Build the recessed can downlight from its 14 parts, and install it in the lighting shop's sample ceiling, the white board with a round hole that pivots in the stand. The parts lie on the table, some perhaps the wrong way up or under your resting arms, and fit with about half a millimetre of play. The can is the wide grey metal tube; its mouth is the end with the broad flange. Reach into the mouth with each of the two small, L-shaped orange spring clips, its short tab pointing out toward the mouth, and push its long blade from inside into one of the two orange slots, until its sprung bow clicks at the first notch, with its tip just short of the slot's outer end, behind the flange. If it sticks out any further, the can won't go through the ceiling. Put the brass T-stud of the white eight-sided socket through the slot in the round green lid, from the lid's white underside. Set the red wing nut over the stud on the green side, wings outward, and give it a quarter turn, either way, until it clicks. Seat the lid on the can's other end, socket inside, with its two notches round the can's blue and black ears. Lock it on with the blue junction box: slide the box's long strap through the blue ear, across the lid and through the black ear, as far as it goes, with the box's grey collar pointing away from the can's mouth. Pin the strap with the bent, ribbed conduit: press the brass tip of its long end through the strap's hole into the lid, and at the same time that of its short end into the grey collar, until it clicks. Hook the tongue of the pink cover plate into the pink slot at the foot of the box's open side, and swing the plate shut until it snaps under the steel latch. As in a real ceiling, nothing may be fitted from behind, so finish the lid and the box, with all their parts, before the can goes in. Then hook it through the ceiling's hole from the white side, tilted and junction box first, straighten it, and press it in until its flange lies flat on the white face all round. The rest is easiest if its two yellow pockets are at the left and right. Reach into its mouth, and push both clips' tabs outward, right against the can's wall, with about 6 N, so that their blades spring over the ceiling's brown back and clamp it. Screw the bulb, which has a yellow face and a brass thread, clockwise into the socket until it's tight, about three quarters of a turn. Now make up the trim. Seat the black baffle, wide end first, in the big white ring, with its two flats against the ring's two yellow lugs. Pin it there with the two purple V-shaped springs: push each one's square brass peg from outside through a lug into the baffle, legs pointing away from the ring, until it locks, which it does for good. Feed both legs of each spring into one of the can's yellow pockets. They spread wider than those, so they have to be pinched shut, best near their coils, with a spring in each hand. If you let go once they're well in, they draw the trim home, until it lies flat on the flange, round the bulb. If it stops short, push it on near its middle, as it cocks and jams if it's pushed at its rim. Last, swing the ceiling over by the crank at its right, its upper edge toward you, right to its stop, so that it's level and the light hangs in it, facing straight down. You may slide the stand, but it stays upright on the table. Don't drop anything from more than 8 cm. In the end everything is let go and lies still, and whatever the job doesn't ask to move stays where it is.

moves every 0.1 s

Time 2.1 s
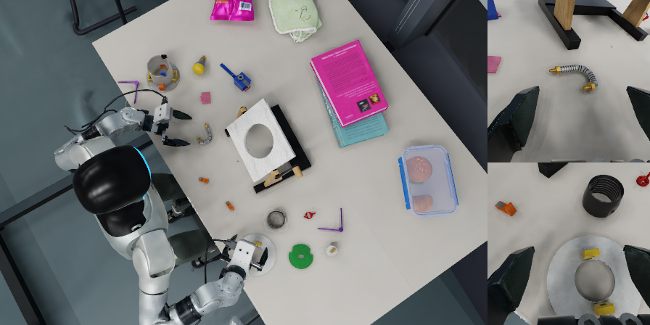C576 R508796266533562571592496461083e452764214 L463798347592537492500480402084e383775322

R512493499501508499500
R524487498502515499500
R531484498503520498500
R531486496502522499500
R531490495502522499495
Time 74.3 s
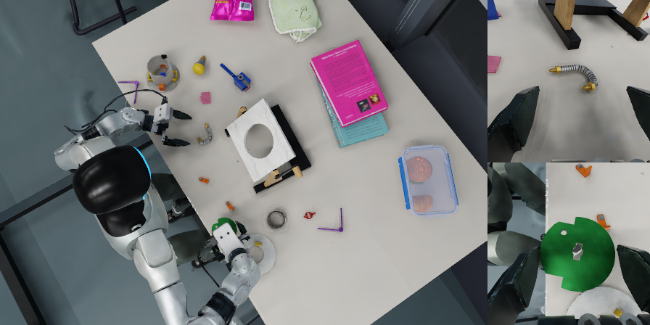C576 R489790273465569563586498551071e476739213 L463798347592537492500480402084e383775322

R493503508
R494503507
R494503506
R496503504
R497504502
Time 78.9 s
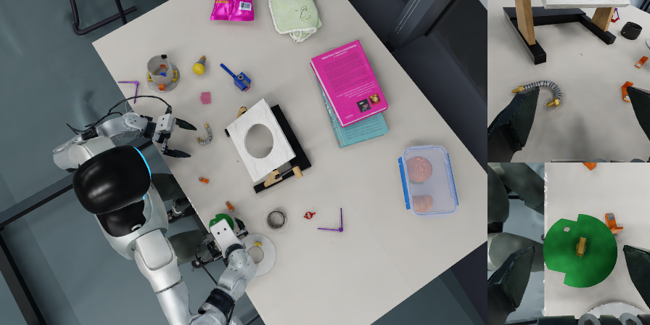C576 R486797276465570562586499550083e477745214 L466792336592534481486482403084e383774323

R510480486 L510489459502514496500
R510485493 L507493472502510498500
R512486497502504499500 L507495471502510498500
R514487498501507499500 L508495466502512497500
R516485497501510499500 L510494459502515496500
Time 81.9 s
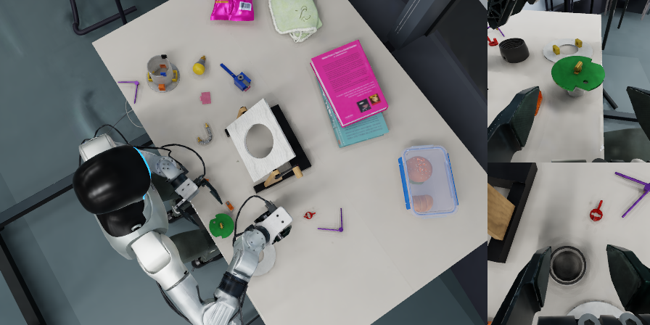C576 R531789281556569546562501422050e486748221 L480793283567526430428500431084e403784328

R520512497498520501500
R517509497499516500500
R514507498499513500500
R513504499500511499500e502516512
R512503500500509499500e501515511
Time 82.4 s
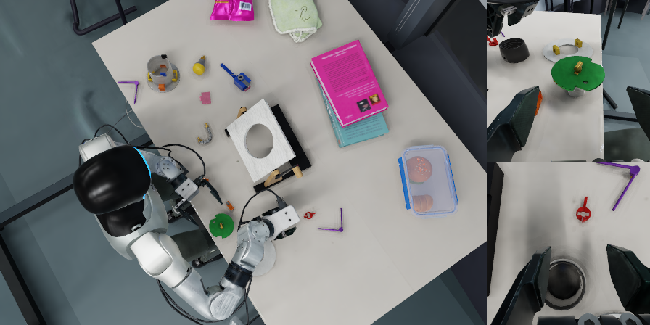C576 R537795282563571530542502409050e488756228 L480793283567526430428500431084e403784328

R512500500500508498500
R513499499499508497500
R512500500500508498500
R510499500500506498500
R507498500500504498500
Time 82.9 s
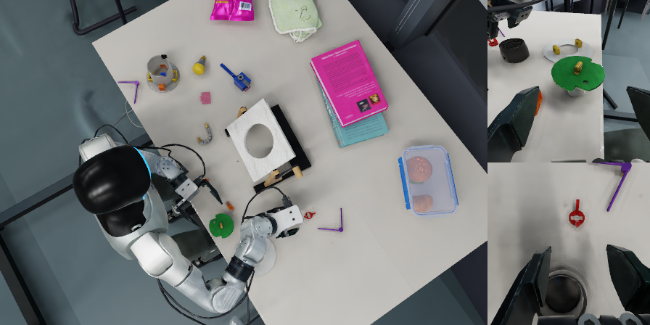C576 R540797281566571523533500405050e489760231 L480793283567526430428500431084e403784328

R505496501
R504496502
R504495502
R504495502
R503496501
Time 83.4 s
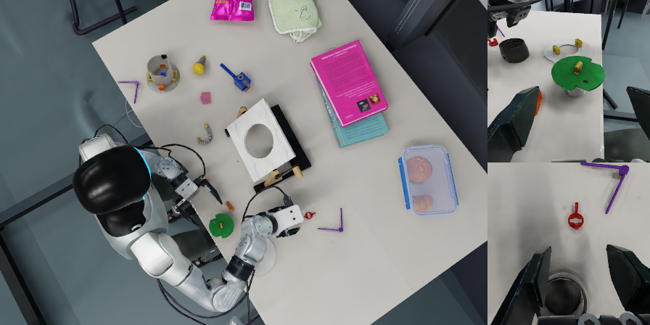C576 R540796282567571522532500405050e489760231 L480793283567526430428500431084e403784328

R502498500
hold
hold
hold
hold
R507506502500500500468 L507503494500501500500
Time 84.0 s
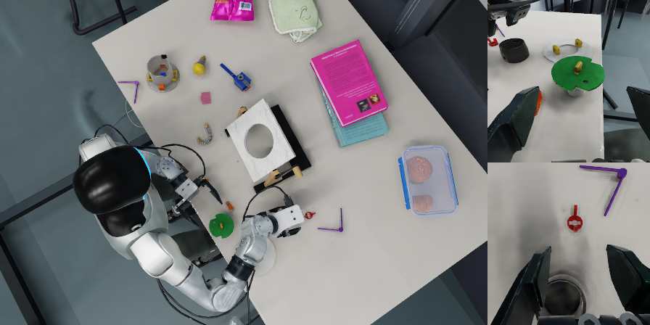C576 R541796281568570522531500405050e489760231 L480793283567526430428500431084e403784328

R512511504500500500468 L512505490
R511512503500500500482 L511508490
R509512501 L508510492501501502500
R508510502 L508509492
R507509502 L508508493
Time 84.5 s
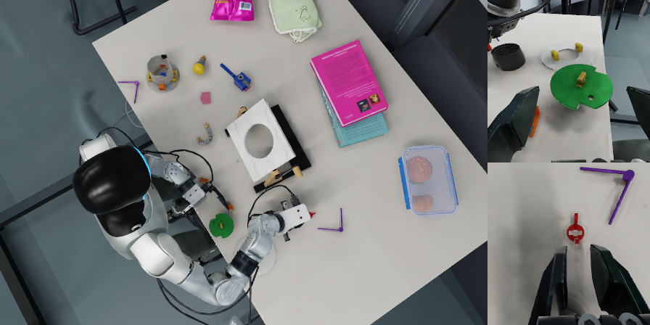C576 R546800283568570522531501405019e490762235 L485794279565525428426501433084e410786326

R505508501 L506507494
R505508502 L505505494
R503505502 L503503496
R503505501 L504504496
R503505502 L505504495
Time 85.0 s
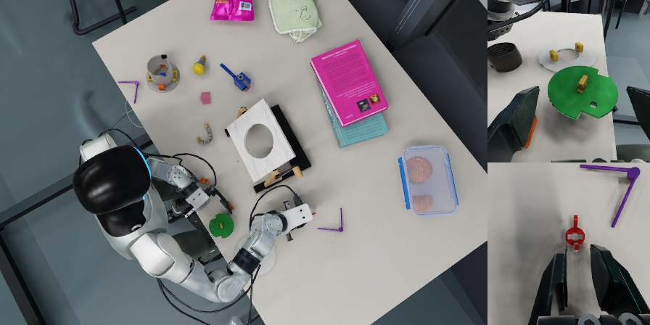C576 R548803283568570522530500405019e491762237 L487796276565525429426500433084e412787324

R504505502 L505504495
R502503502 L502503497
R500502501 L501502499
hold
hold
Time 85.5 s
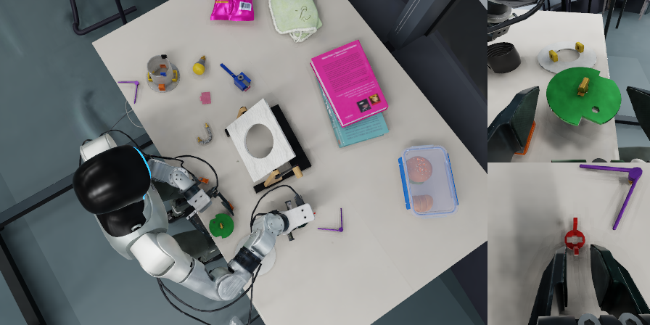C576 R549804283568570522530500405019e491763238 L488796275565526429426500433084e413787324

R499501501500499500482 L500501500500500500475
R499501501500499500482 L500501500500500500475
R499500501500499500495 L500500500500500500487
L500500500500500500488
L500500500500500500488
L500500500500500500488
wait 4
L500500500500507500490
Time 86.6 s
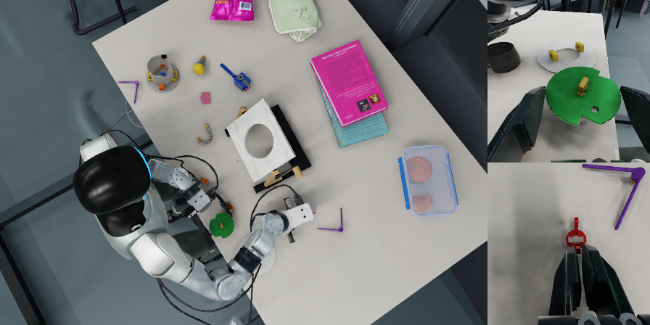C576 R549804284568570523531500405003e491763238 L488797275565526428425501433071e414787324

L500500500500515500490
L499500500499520501490
L499501501499520501490
L498501502498519502490
L499500503498519502490
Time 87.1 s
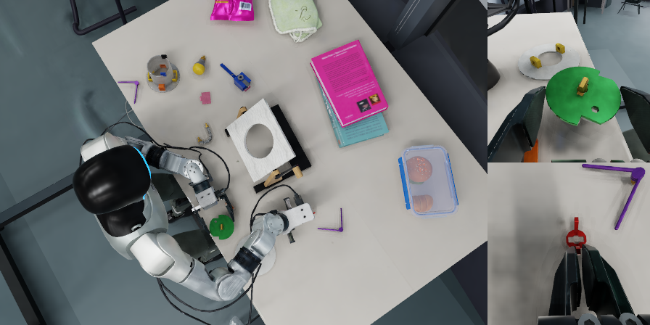C576 R549804284568570523531500405003e491763238 L488796274541526412409502458071e424785330

L499500503498519502490
L500500503499519502490
L500500503499519501490
L500500504498519501490
L500500503498520502490
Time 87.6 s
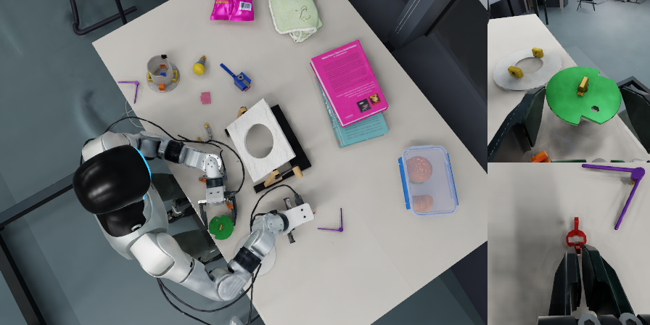C576 R549804284568570523531500405003e491763238 L487796274511526404401501489071e436781332

L500500504498519502490
L501500504499512502490
L501499505499504501490
L502499504
L502499504
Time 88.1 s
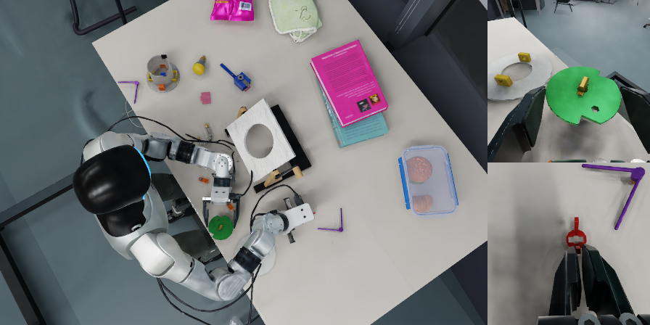C576 R549804284568570523531500405003e491763238 L487797274497526403400501504071e442778330

L502499504
L502499504
L502499504
L502499503
L502499502
L502499501
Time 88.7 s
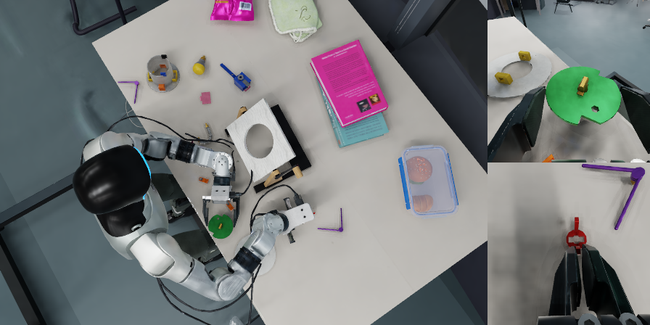C576 R549804284568570523531500405003e491762237 L487797275497525403400500503071e442778331

hold
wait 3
R500482500
R499464500500499500498
R497461504500492501498
R494469509501485501498
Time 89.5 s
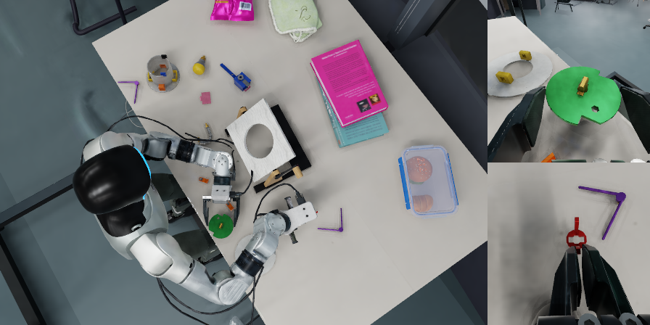C576 R549793283567570525536499407003e493757235 L487797275497525403400500503071e442778331

R491480508500481501498
R489484508501478501498
R488486507501478501498
R488487506501478500498
R487488506501478500498
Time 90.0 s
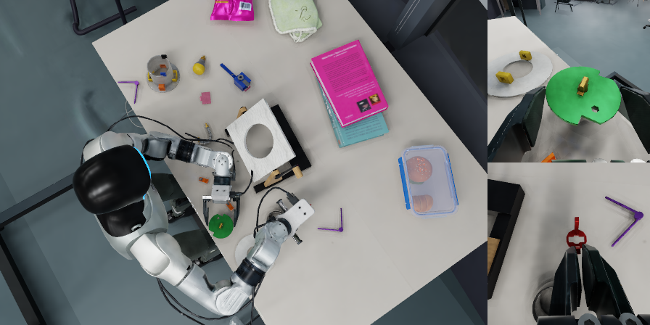C576 R544787286554570546564501423003e493749230 L487797275497525403400500503071e442778331

R487490504500478500498
R486493502499478500498
R486493501499478500498
R485493500500478500498
R485493500500478500498
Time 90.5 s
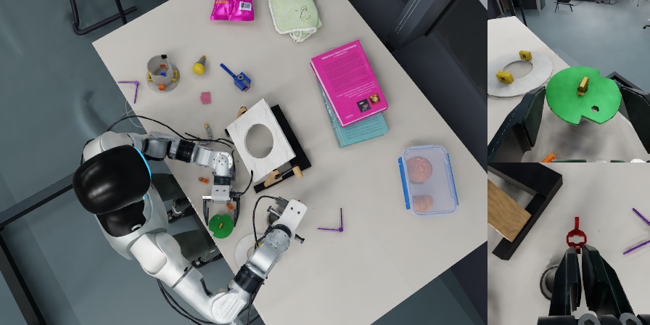C576 R537783286535571561586502449003e492743226 L487796275497525403400500503071e442778331

R485493500501478500498
R485494500501479500498
R485495498501479499498
R485496496500479499498
R485496496500479499498
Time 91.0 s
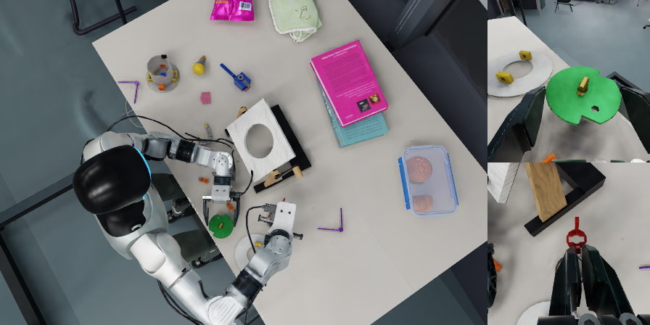C576 R528781287511570570598503481003e490740224 L487796275497525403400500503071e442778331

R485496496500479499498
R484498495500479499498
R483499494500479500498
R482500493500479500498
R482500493500479499498
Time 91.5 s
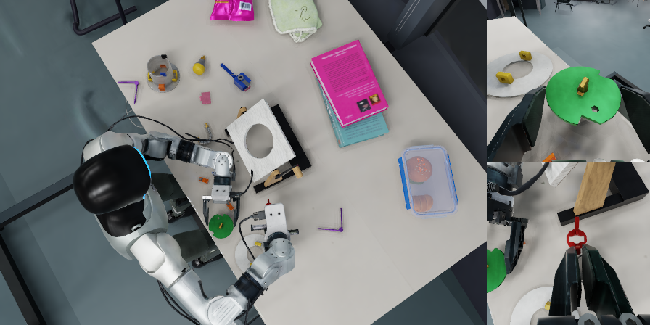C576 R520780285489570571599503512003e490739224 L487796275497525403400500503071e442778331

R481501493500479499498
R481501493500479500498
R480502492500479500498e500509500
R479503492501479500498
R479502493501479499498
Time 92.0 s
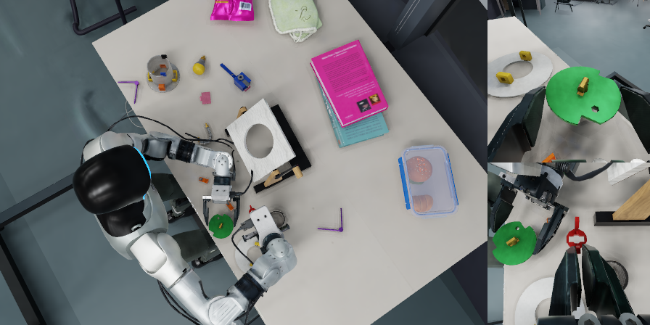C576 R510781282466570563589504544003e490742224 L487796275497525403400500503071e442778331

R479502493501479499498
R477504492501479500498
R476506491501479500498
R475508490501479500498
R473508491501479500498
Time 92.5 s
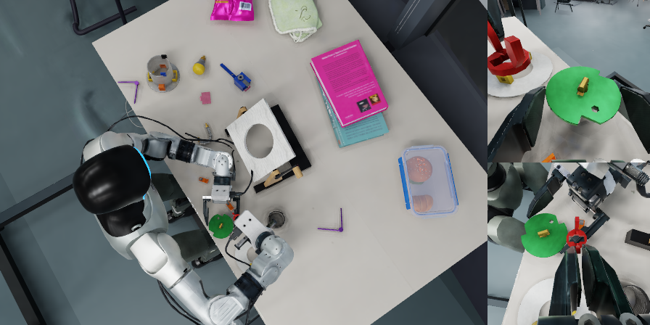C576 R499783278447570548568502573003e490744224 L487796275497525403400500503071e442778331

R482505494500486501498e502495501
R485506495500488501498e502493502
R485507494500490502498
R484509494501491502498
R487506495501492501498
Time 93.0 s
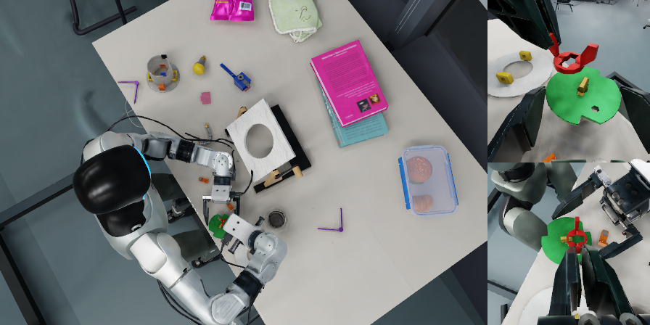C576 R492785276439569538554502584003e490743225 L487796275497525403400500503071e442778331

R492504496500495500498
R495505498
R497507499500499501498
R498509499e503498503
R498510499500499501498e503497504
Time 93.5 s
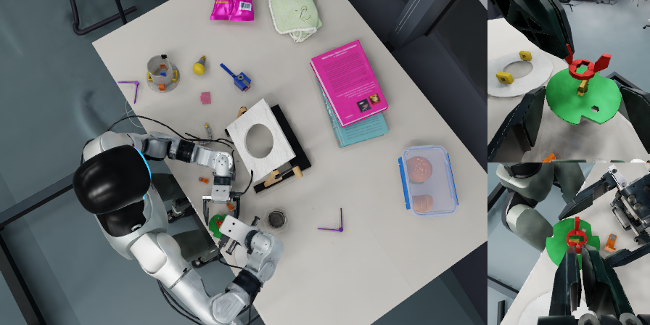C576 R490788275437570534548501588003e490743225 L487796275497525403400500503071e442778331

R498510498
R498508499
R500504500
R500502500
hold
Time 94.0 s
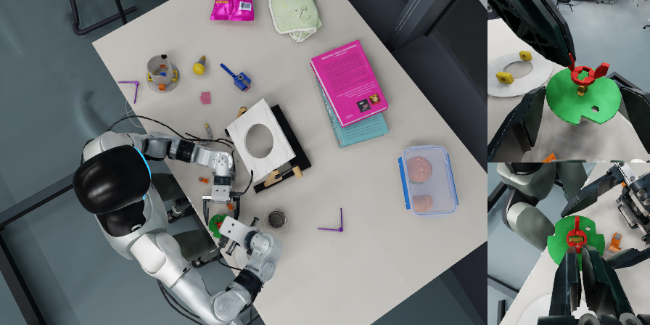C576 R489790274436570533548502588003e491743226 L487796275497525403400500503071e442778331

hold
hold
hold
hold
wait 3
R499501501501499500498
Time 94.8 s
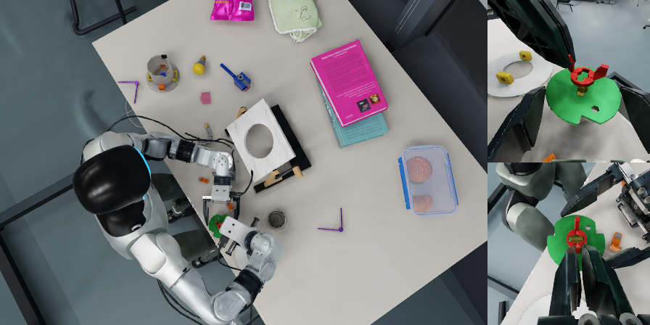C576 R489790274436569534548502588003e491743226 L487796275497525403400500503071e442778331

R498502501500498499498
R499501501
hold
hold
hold
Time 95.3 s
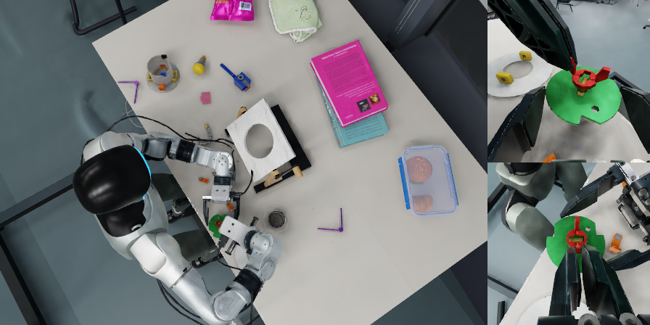C576 R489790275436569533548502588003e491743226 L487796275497525403400500503071e442778331

hold
hold
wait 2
R500500500501499500498
hold
hold
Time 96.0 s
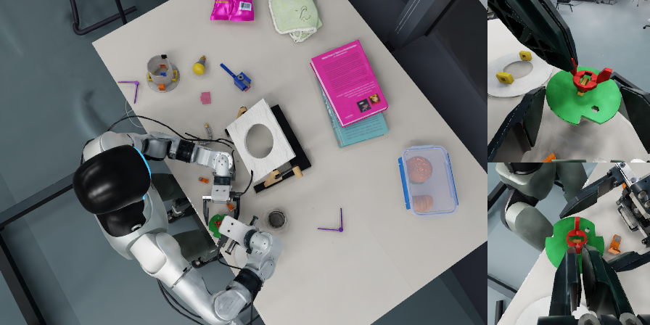C576 R489790275436570533547501589003e491744226 L487796275497525403400500503071e442778331

hold
R501503499
R501506499
R500506500
R499507499
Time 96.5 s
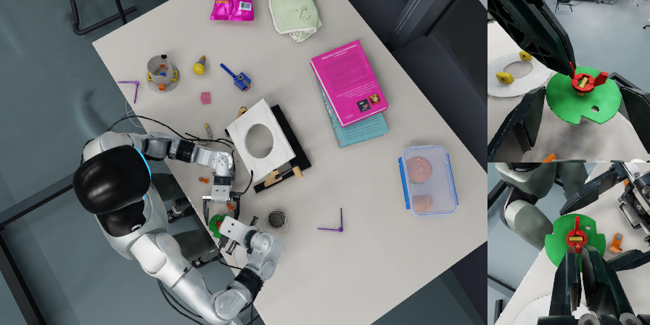C576 R489791275436570533546501589003e491744226 L487796275497525403400500503071e442778331

R499508499e503499504
R500507500e503497504
R499504499
R499502499
hold
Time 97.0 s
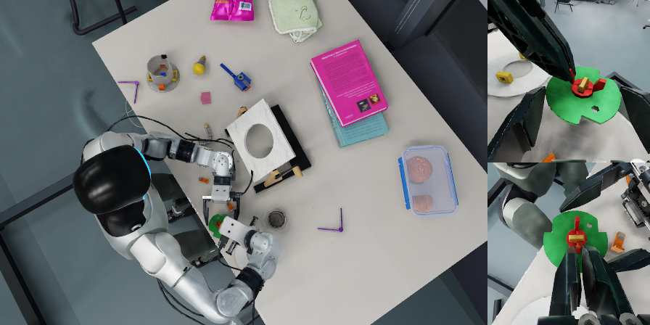C576 R489793275436570533545500589003e492744227 L487797275497525403400499503071e442778331

hold
hold
hold
R500501498500507501498 L501500500500496500490
R499501498500514501498 L501500500500491500490
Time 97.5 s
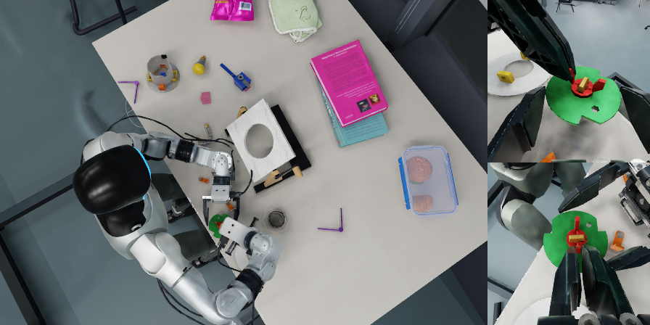C576 R489793275438569536550500586003e491743226 L487797275500525403400499500071e441778331

R498501497499519501498 L500500500500489500490
R498501498499520501498 L500500500500489500490
R498501499499520501498 L500500500501488500490
R498501499499520500498 L500500501501488500490
R498501498499520500498 L500500501501488500490
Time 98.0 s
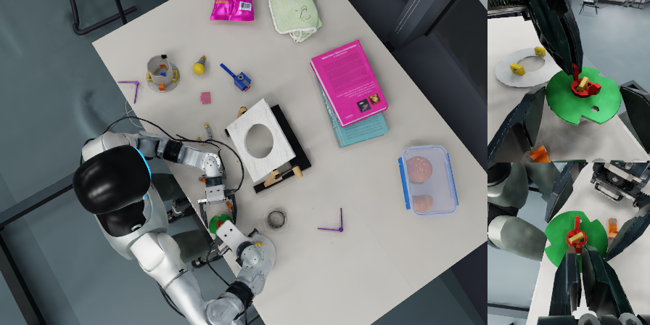C576 R489793274450569552572500569003e487736221 L487797275516525404401499483071e434781332

R497501498500520501498 L500500501501488499490
R497501498500520501498 L501500501501488499490
R497501499500520501498 L500500501501489500490
R497501499499520501498 L500500501501489500490
R497501499500520501498 L500500501501488499490
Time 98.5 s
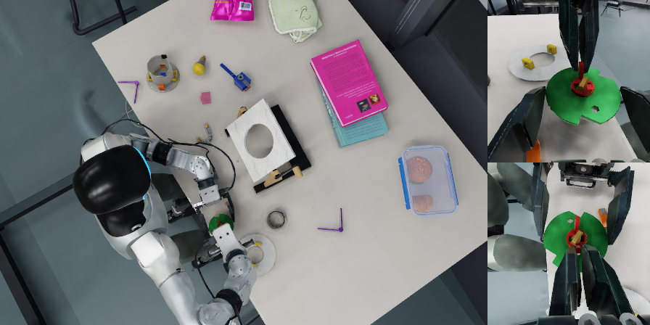C576 R488793273470569566591500541003e483727219 L487796275534525409407499464071e426784331

R497501498500520501498 L500501501502488499490
R496501498500520501498 L500501501502488499490
R496501498499520501498 L500501501502488500490
R495502497499520501498 L499501500501488500490
R495502497499513502498 L499502500501493500490
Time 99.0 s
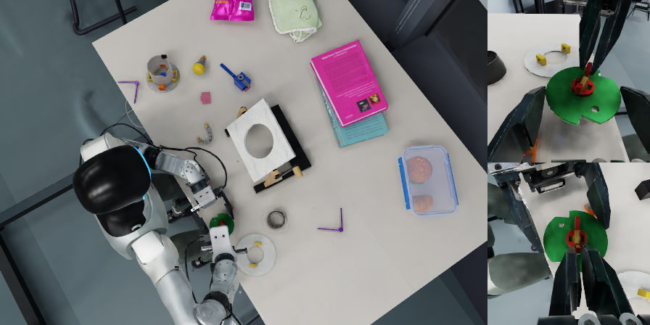C576 R487793273491569572599498513003e481722220 L488796275550525417415499448071e420786329

R496502497499506502498 L498502500502497500490
R497502498 L499502500
R497502497 L498502499
R496503497 L498503499
R497503497 L498503499
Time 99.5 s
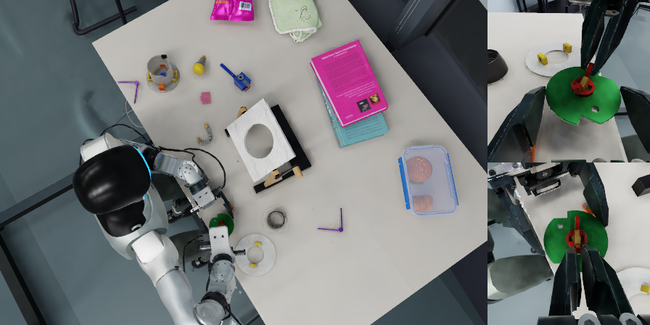C576 R487793273494569572600499510003e480721220 L488796275551525418415500447071e419786328

R498502498 L499502499
R498501498
R499501499
hold
hold
hold
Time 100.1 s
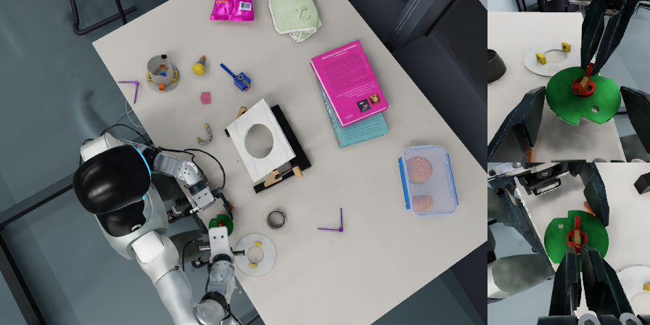C576 R487793273493569572600500510003e480721220 L487796275551526418415500447071e419786328

L500501501500500500514
L500501501500500500513
L500500501500500500509
L498501499
L498501499
L498501499
L495499506
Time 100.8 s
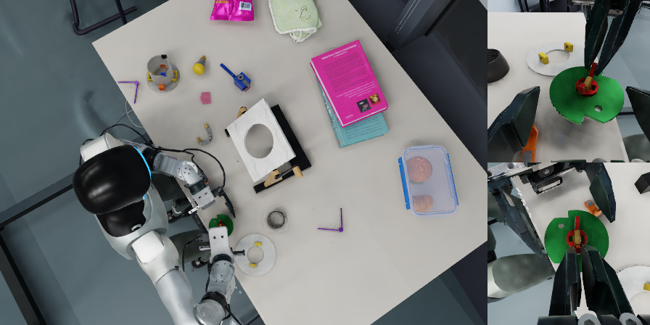C576 R487793273493569572600500510003e480721220 L487797276552526419416501446082e418786328

L492497511
L491494513
L494493507
L496494506
L496495506
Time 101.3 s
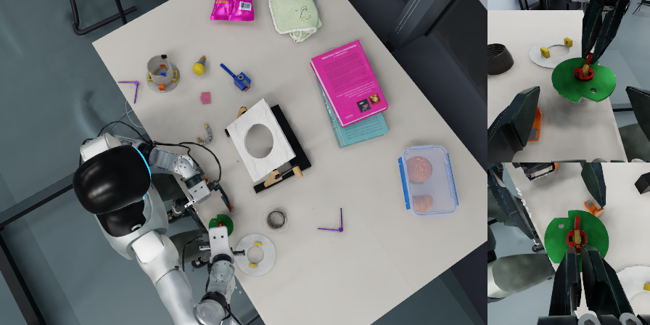C576 R487793273493569572600500510003e480721220 L485796280552527419416501446082e415785331

L495495507
L495495506
L496495506
L496495506
L497495505
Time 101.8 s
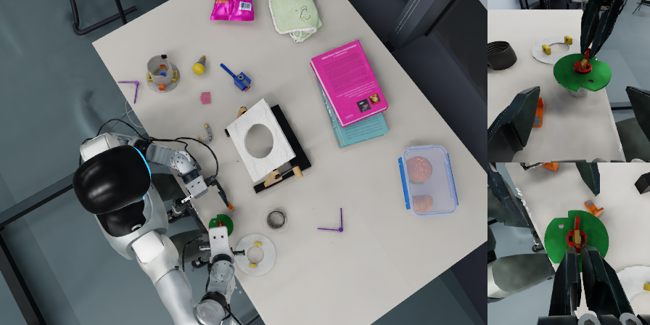C576 R487793273493569572600500510003e480721220 L483795283552527419416501446082e413784332

L498496502
L499496500
L500497500
L500498500
hold
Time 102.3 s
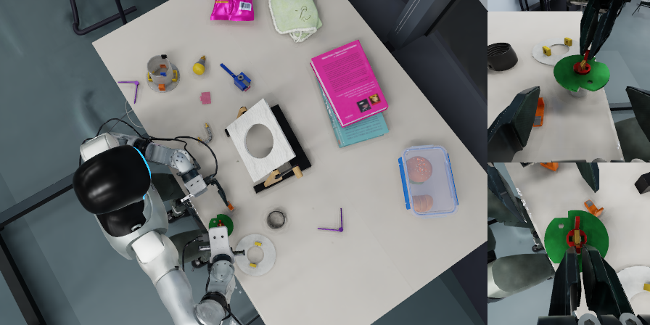C576 R487793273493569572600500510003e480721220 L482794283552526419416501446082e412784333

hold
hold
hold
hold
L496492511500492500500
L493484522500484499500
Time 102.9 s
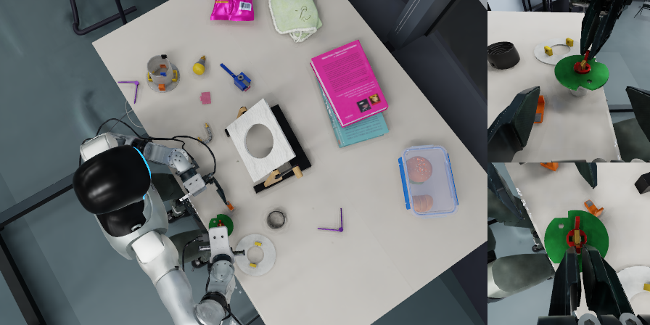C576 R487793273493569572600500510003e480721220 L482794284554526420417500444082e411784333

L491477528501479497500
L493477529502478495500
L492479529502478495500
L492481531502478495500
L492483532503477496500
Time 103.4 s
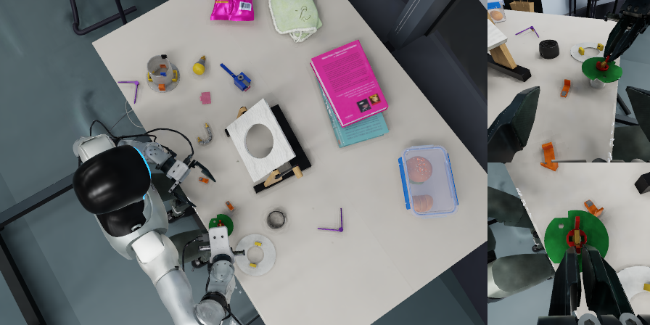C576 R487793273493569572600500510003e480721220 L477786297578524442440501420082e394780329

L493484532504477495500
L492484531504478495500
L491485531504478495500
L491486531503478496500
L491487531503478496500
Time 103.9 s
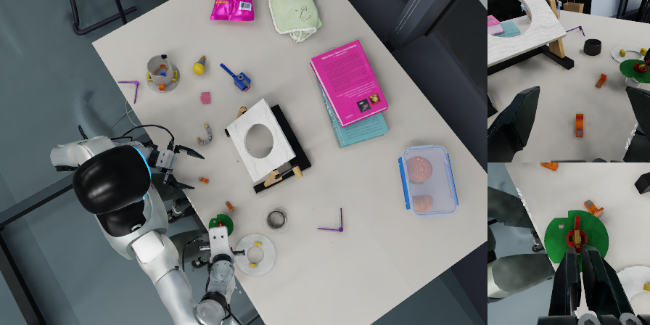C576 R487793273493569572600500510003e480721220 L472782313594523477475506403082e381772322

L491484530503478495500
L490482529503478494500
L490482527501478494500
L490484526500478495500e492482513
L490485526500478495500e494486509
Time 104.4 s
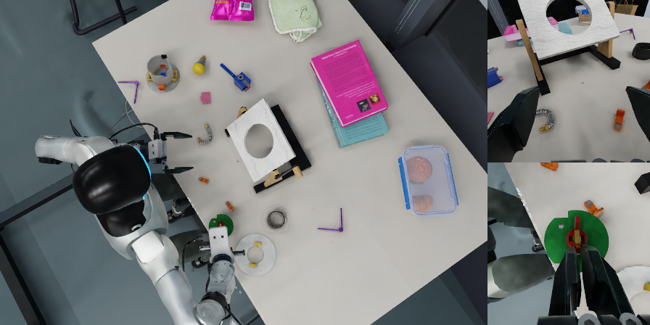C576 R487793273493569572600500510003e480721220 L467779327598519511509512401082e375764324

L489487526500478495500
L488488527500477495500
L488490527501478495500
L489491527502479495500
L488494527502479496500
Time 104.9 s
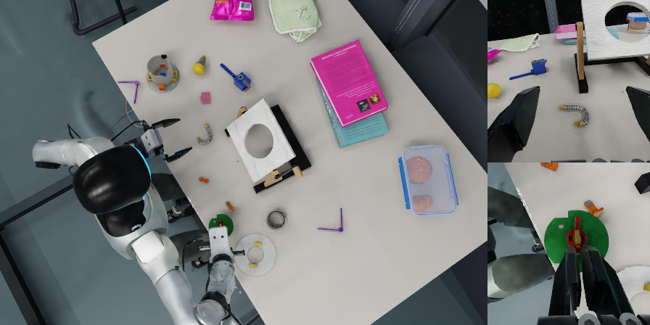C576 R487793273493569572600500510003e480721220 L462776340589513545544509410082e374764320

L487498528503478498500
L486501529503478499500
L486503529503478499500
L485504529503478499500
L485505529503478500500
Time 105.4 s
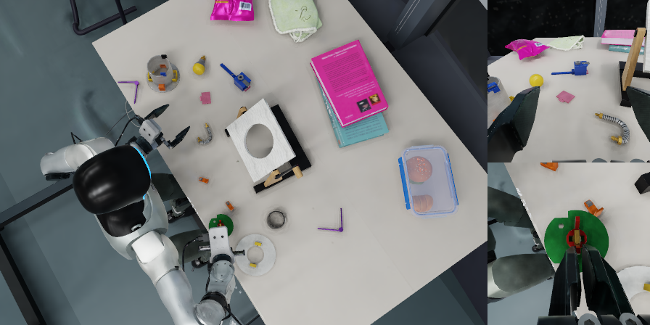C576 R487793273493569572600500510003e480721220 L457776353569508572572507431082e378770314

L485506529503478500500
L485507530503478500500
L485508529503478500500
L484509529502478501500
L484510529502477501500
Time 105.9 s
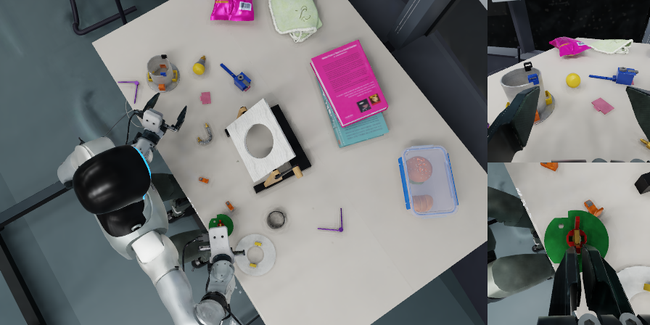C576 R487793273493569572600500510003e480721220 L451779365544505590590505456082e386778311

L483510529502477500500
L483512529502477500500
L483512529502477500500
L484513528502477500500
L484513526501479500500
